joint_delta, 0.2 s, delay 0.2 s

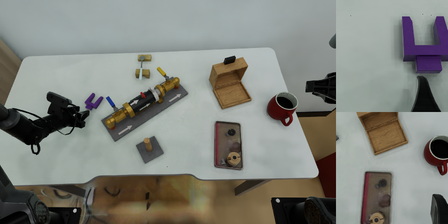R joints -5 50 -45 0 55 -1, 230 -312 365, 55 -1 -83, -8 -100 -4, 12. L joints 27 139 -47 55 -51 -3, 388 343 43, 68 -37 -63, -46 -89 2, 39. Camera -10 0 728, 48 2 -87, -3 -100 -3

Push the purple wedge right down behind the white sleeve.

R500500500500500500499 L466568427460494509501
